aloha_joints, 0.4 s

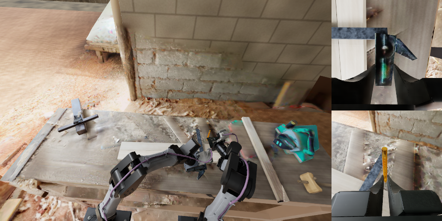R joints -25 113 45 56 -51 -8, 455 -300 89, 89 44 -14, 44 -90 -3, 7. L joints -52 120 88 -22 21 26, 272 -197 64, 5 -65 -76, -100 -8 0, 37. Camera -48 -34 894, 67 3 -75, 7 -100 3
[-0.911, 2.091, 1.532, -0.388, 0.361, 0.456, 0.42, -0.439, 1.976, 0.777, 0.978, -0.888, -0.148, 0.08]

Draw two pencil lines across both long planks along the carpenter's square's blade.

[-0.914, 2.098, 1.544, -0.372, 0.370, 0.455, 0.00, -0.439, 1.977, 0.778, 0.979, -0.888, -0.148, 0.00]
